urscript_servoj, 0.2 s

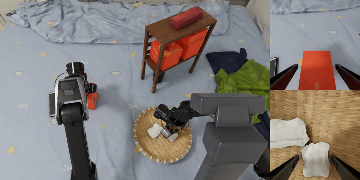R joints 52 135 -94 36 -18 16, 278 -14 28, 3 -3 -100, 56 -83 4, 67. L joints 12 118 -88 14 -12 16, 498 398 106, 46 -7 -89, -13 -99 1, 80. Camera 0 194 876, 53 -4 -85, -4 -100 2
servoj([0.9003, 2.3503, -1.6412, 0.6300, -0.3067, 0.2755]) # right
rq_move(75) # right
servoj([0.2164, 2.0634, -1.5340, 0.2465, -0.2082, 0.2722]) # left
rq_move(38) # left

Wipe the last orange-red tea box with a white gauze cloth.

servoj([0.8966, 2.3594, -1.6415, 0.6330, -0.3060, 0.2752]) # right
rq_move(188) # right
servoj([0.2156, 2.0676, -1.5264, 0.2250, -0.2090, 0.2705]) # left
rq_move(150) # left
